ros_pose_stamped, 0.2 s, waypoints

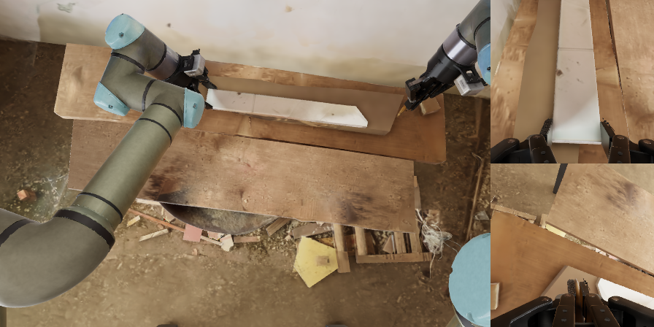R 717 -383 140, -24 20 -95, -24 94 25, 8. L 772 127 59, -6 -51 -86, -99 11 1, 55. Camera 336 25 973, 26 0 -97, 0 -100 0
right_pose: {position: {x: 0.7175, y: -0.3828, z: 0.1396}, orientation: {x: 0.135, y: -0.979, z: -0.114, w: 0.105}}
right_gripper: {position: 0.0078}
left_pose: {position: {x: 0.7716, y: 0.1275, z: 0.0589}, orientation: {x: 0.643, y: -0.718, z: 0.174, w: 0.200}}
left_gripper: {position: 0.0548}

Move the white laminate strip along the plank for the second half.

right_pose: {position: {x: 0.7119, y: -0.3763, z: 0.1423}, orientation: {x: 0.154, y: -0.976, z: -0.099, w: 0.117}}
right_gripper: {position: 0.0000}
left_pose: {position: {x: 0.7737, y: 0.1437, z: 0.0599}, orientation: {x: 0.642, y: -0.719, z: 0.175, w: 0.201}}
left_gripper: {position: 0.0137}
